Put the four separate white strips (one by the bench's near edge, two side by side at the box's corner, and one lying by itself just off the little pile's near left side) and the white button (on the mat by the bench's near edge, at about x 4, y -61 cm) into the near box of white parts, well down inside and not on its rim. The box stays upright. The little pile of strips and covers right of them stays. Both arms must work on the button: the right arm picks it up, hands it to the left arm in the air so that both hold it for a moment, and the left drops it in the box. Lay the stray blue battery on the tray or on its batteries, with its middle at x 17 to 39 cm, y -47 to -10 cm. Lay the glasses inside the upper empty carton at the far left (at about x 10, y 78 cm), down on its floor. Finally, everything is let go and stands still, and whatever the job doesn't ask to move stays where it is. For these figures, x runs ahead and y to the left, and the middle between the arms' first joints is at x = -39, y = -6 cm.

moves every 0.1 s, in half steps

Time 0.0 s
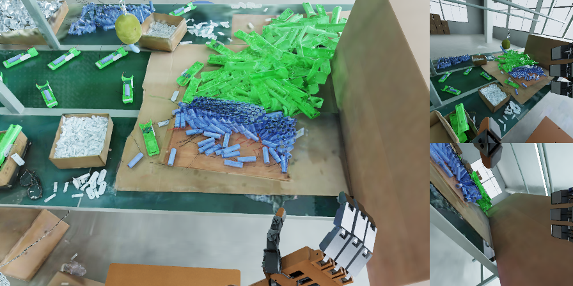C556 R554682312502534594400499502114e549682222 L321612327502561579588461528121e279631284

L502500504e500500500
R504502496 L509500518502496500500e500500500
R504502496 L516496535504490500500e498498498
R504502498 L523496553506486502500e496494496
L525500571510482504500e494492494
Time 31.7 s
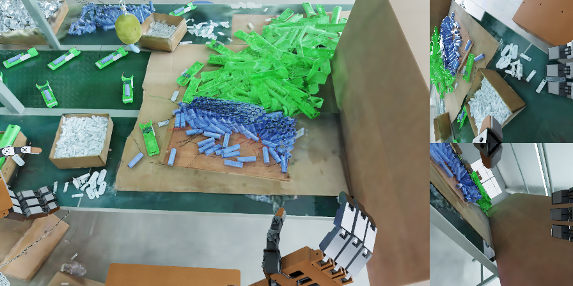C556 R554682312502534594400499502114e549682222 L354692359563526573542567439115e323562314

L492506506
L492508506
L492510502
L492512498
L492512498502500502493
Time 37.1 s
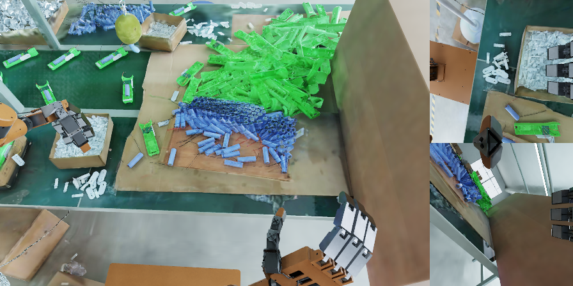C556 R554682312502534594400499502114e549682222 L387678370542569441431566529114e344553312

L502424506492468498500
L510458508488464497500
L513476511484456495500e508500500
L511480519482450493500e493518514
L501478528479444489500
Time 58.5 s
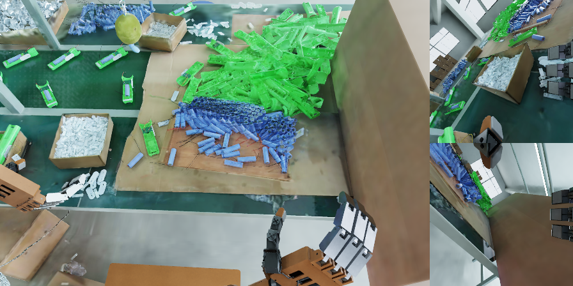C556 R554682312502534594400499502114e549682222 L348695360490518598598518507115e275599291

L500506498
L500506500
L500500500
L500500500
hold
L500500500
hold
L490500498
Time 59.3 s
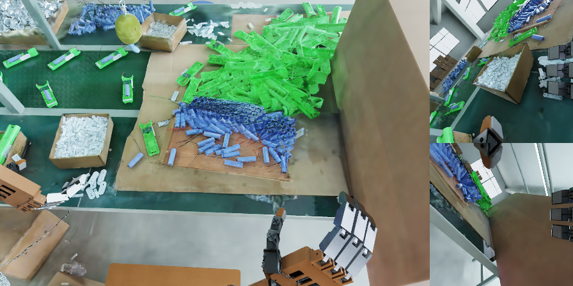C556 R554682312502534594400499502114e549682222 L348696360490518598598517507115e275600290

L482502497
L478502499
L478500499500500502500
L476498499500500504500
L474498499500500506500
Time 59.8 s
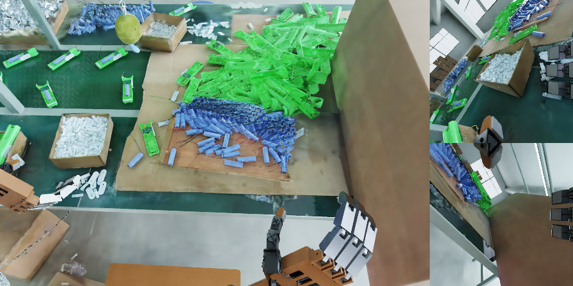C556 R554682312502534594400499502114e549682222 L342695360490518598598519506115e273600288

L476496497498500506500
L476496499498500508500
L476496499500500510500
L476494499501500512500
L478494499499500514500
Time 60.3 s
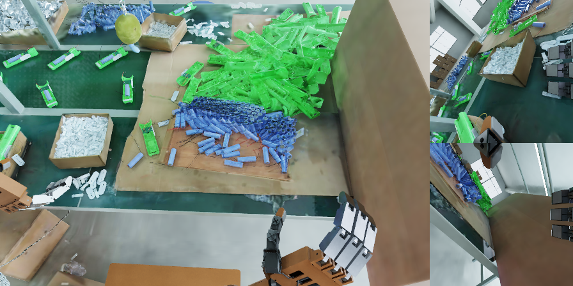C556 R554682312502534594400499502114e549682222 L336694360488517598596528507115e273597287

L480492499499500516500
L492492500500500508500
L502492502
L508476502498500510500
L514462503495502522500
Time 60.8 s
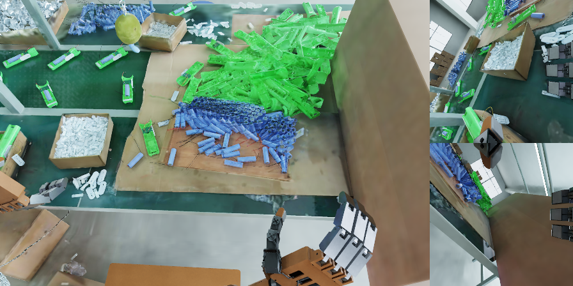C556 R554682312502534594400499502114e549682222 L334691359485518597592539507115e277591292

L516454509488506543500
L513454513481508559500
L507492512484508543500
L502528506489506525500
L498524500495502512500
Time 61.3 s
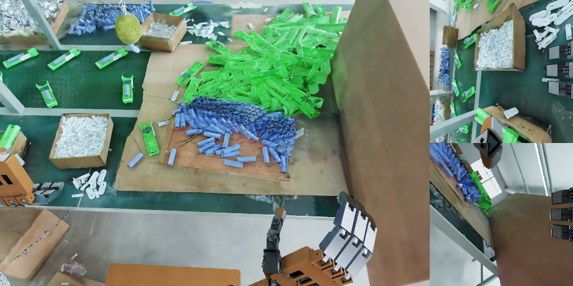C556 R554682312502534594400499502114e549682222 L336688361483524595574568496115e299578310

L500506500
hold
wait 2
L500502502
L500502504
L500502504
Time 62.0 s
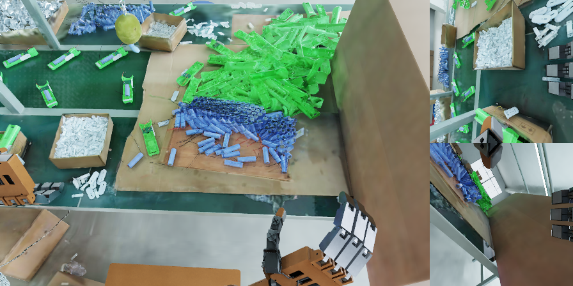C556 R554682312502534594400499502114e549682222 L336688362482524595573568496115e300579311

L500502502500502500500
L500502504
L500502504
L500502504
L500502502498502500500
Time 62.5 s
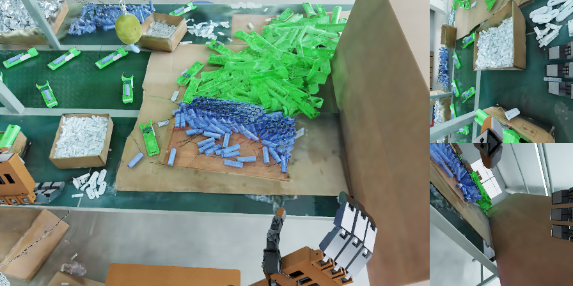C556 R554682312502534594400499502114e549682222 L336688363483524596573568496115e301579311

L500504502
L500504504
L500504504500502500500
L500502502
L500502502
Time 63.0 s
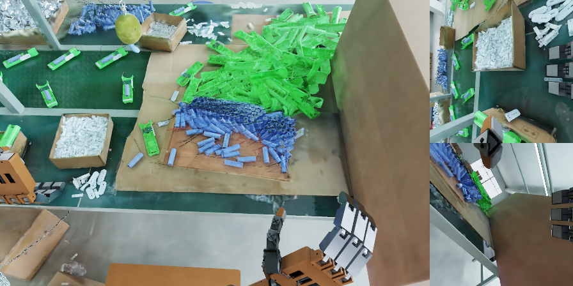C556 R554682312502534594400499502114e549682222 L336689364484525596573568494115e301580312

L500504502
L500506500
L500504502
L500504502
L500504500
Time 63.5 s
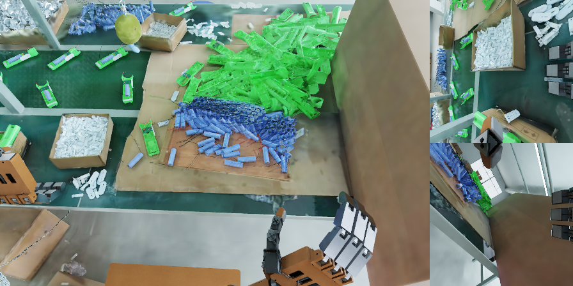C556 R554682312502534594400499502114e549682222 L336690364484525596573568494115e302581312

L500506500
L500506500
L500504500
L500500500
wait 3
L492502500
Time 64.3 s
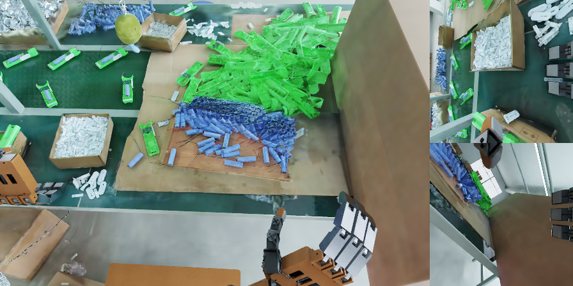C556 R554682312502534594400499502114e549682222 L336691364485525596573568494115e302581312

L484502501
L486502501
L488504501
L488506501
L488506499
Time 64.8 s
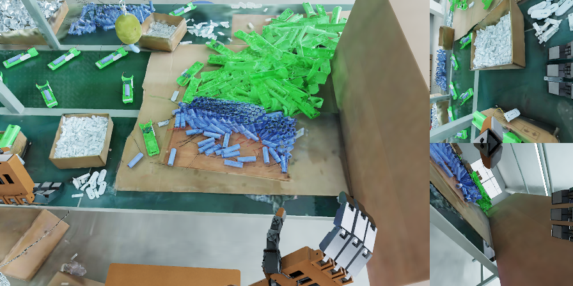C556 R554682312502534594400499502114e549682222 L334692365486525596574567493115e300582312

L490506498
L490506500
L492510496
L494512492
L496512492500500500493
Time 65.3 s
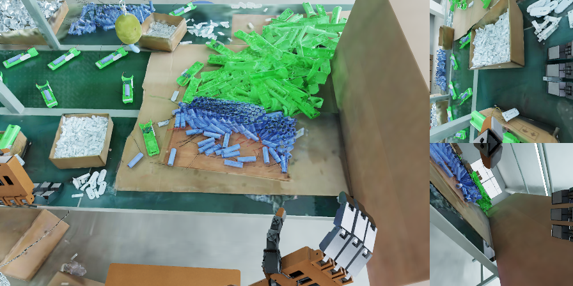C556 R554682312502534594400499502114e549682222 L333694364486525596574567493111e299583311

L496514490500500500493
L496512492500498502493
L500508496500500500493
L500510494500500500495
L500510492500500500493
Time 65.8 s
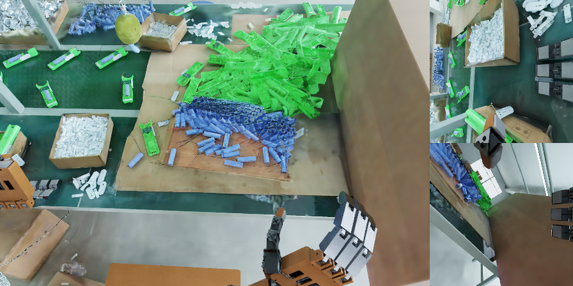C556 R554682312502534594400499502114e549682222 L332697362485525596573568494093e298584311

L500502496500500500493
L500494500500500500492
L500470500500500500495
L500446500500500500493
L500464502
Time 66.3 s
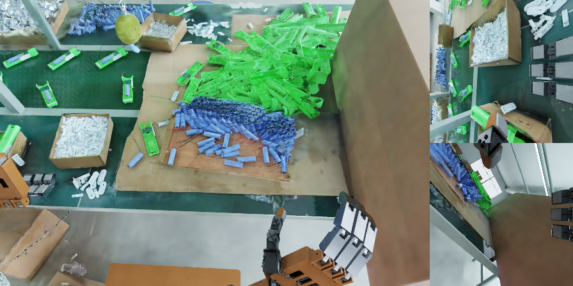C556 R554682312502534594400499502114e549682222 L331691361485525596573568494079e297581310

L500490500
hold
hold
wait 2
L502494508502502500523
L503486516502506500523
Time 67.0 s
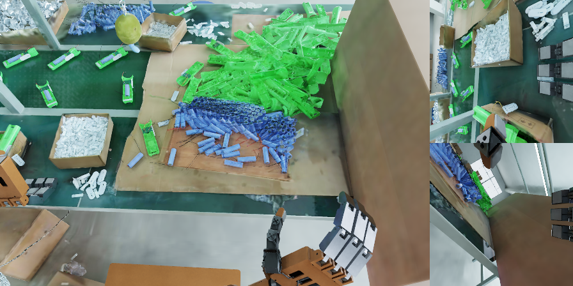C556 R554682312502534594400499502114e549682222 L332689362486525596573568493099e297580309

L503488518502506500519
L503494518502506500512
L500498510
hold
hold
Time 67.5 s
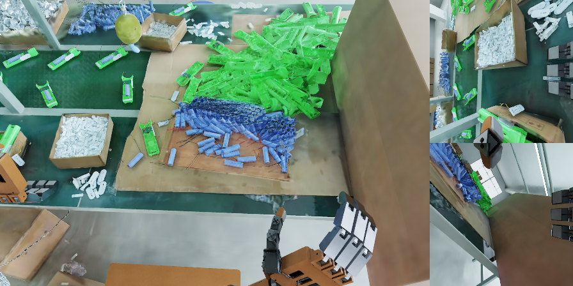C556 R554682312502534594400499502114e549682222 L332688365489524597573568491114e298579310

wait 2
L502502500
L502502502
L502502504
L502502506
L502502504
L502502502
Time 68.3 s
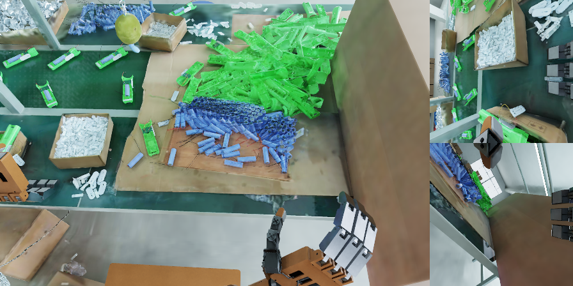C556 R554682312502534594400499502114e549682222 L332689366489523597573568492114e299580310

L500502504
L500502504
L502502502
L502504502
L502504504
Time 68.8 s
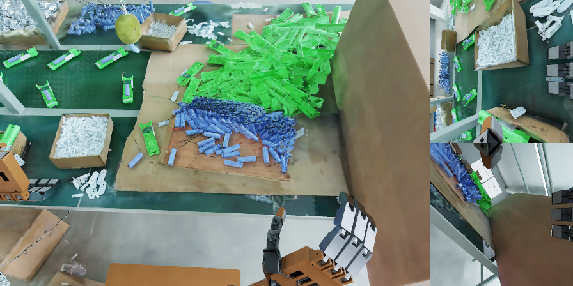C556 R554682312502534594400499502114e549682222 L332689367489523597573568491114e299580311

L502504502
L500504502
L500504502
L502504502
L500506500
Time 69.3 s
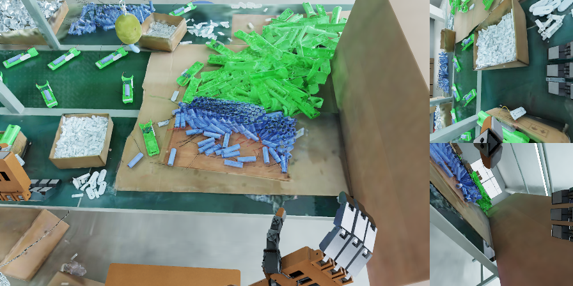C556 R554682312502534594400499502114e549682222 L333690367489524597573568491114e300581311

L500506500
L500500500
L500500500
hold
L500500500
L500496500
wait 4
L498500500
L498498500
L498498500
L496500500
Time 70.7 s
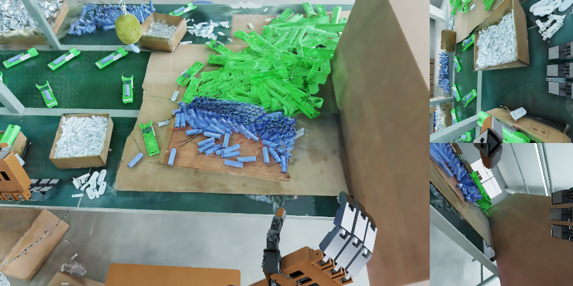C556 R554682312502534594400499502114e549682222 L333690368490523597573568491114e300581311

L498504500
L498504500
L498504500
L498504500
L496502500
L492500500
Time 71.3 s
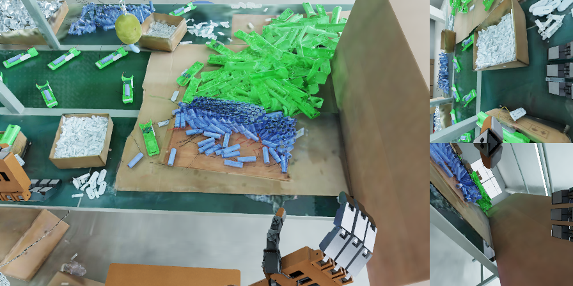C556 R554682312502534594400499502114e549682222 L332691368491524597573568491114e299582311

L488502501
L488504501
L488504501
L488506501
L488508501
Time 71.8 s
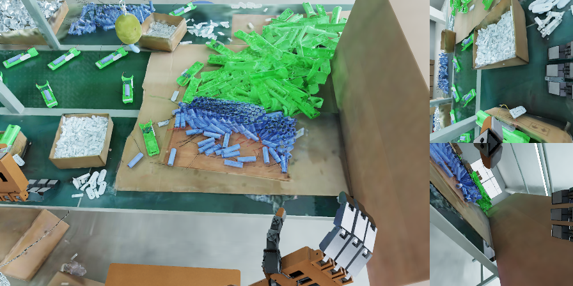C556 R554682312502534594400499502114e549682222 L330692368491524597573567490114e298582310

L488508501
L494504498
L496502498
L496502500
L496500500
L496500500
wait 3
L496508496
L496514492
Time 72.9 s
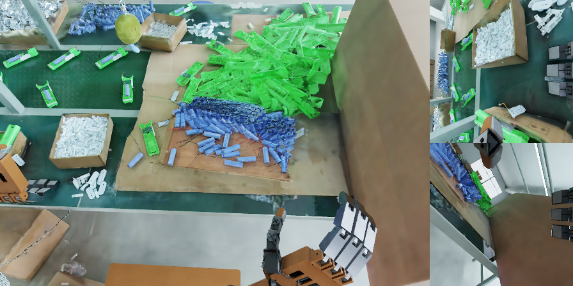C556 R554682312502534594400499502114e549682222 L330693368491523597574567491113e297583310

L496516492500500502493
L496514492500500502494
L496514492500500502494
L500510496502500500493
L500512494500500500494
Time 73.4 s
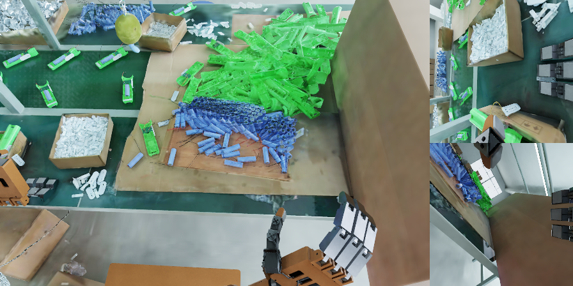C556 R554682312502534594400499502114e549682222 L328696366490523597573568491097e297584310

L500512494500500500493
L500504496500500500493
L500494498500500500492
L500466500500500500495
L500440500500500500493
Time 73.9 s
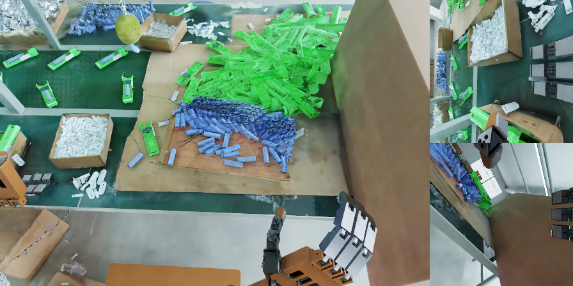C556 R554682312502534594400499502114e549682222 L328693365490523597572568491079e296583309

L498460502
L500490502
hold
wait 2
L507488512498518502500
L515476523496536502500
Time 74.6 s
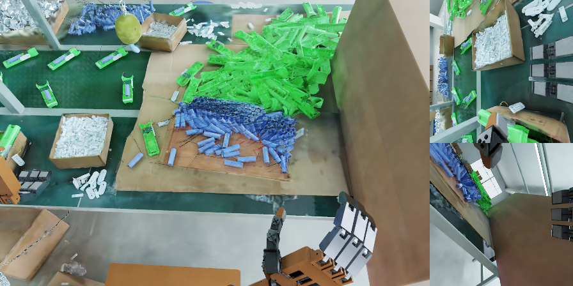C556 R554682312502534594400499502114e549682222 L329689365496524597572568486079e296580309

L519470529496542504500
L524470531496544506500
L530472531494548506500
L533472528494550508500
L537472526498552508500
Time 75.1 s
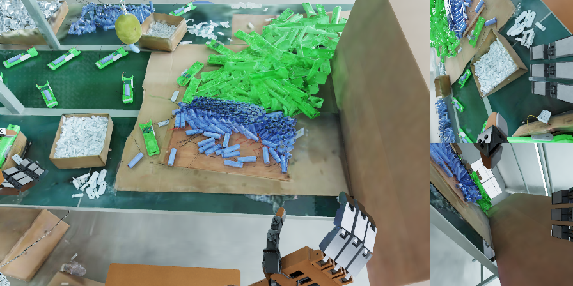C556 R554682312502534594400499502114e549682222 L337681374542530586551570451079e305575313

L541474524498556508500
L545474520498558510500
L549474516500558510500
L551476512502560508500
L552476507502562508500
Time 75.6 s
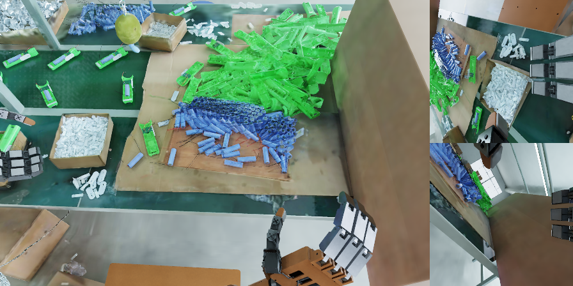C556 R554682312502534594400499502114e549682222 L351674378580535550511572432079e314570315

L556480499502562510500
L558484495504564510500
L557490487506564510500
L555492483509562512500e528468495
L557496483511564513500e534468496
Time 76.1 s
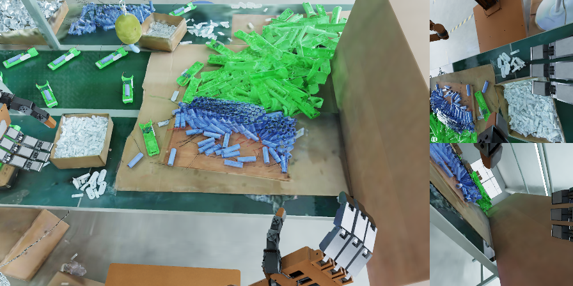C556 R554682312502534594400499502114e549682222 L367671375590543498464574444079e321563314

L559500485513566513500
L557504485515564515500
L555504487517564515500
L548506490519562513500
L540508494521558511500
